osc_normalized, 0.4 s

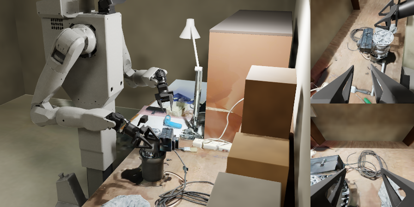R 439 -253 264, 92 -1 -39, -1 -100 1, 89. L 418 27 331, 39 -64 -66, -91 -37 -19, 42. Camera 950 -1664 1012, -31 89 -34, 94 33 0

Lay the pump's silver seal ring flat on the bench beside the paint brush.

[0.000, 0.000, 0.000, 0.000, 0.000, 0.000, -0.98, -0.040, -0.326, 0.036, 0.139, 0.075, -0.414, 0.21]
